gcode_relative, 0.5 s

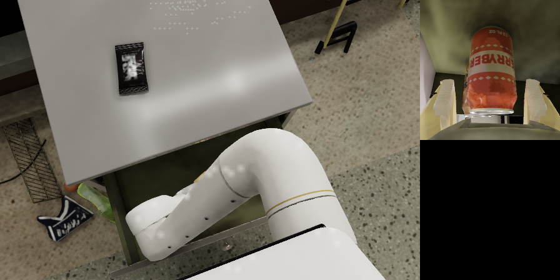R 341 -68 -183, 18 -69 -70, 97 25 0, 95. Camera 245 6 830, 22 -8 -97, -34 -94 0

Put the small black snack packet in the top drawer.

G91 G1 X-2.9 Y15.9 Z117.5 A6.8 B4.6 C10.0 S124.7
